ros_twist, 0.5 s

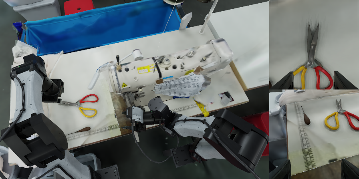R 209 44 86, 22 90 -37, 97 -24 -1, 61. L 386 306 106, 0 1 -100, 96 -27 -1, 50. Camera 63 38 811, 36 -10 -93, -26 -97 0

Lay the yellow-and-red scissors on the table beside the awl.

finished: true
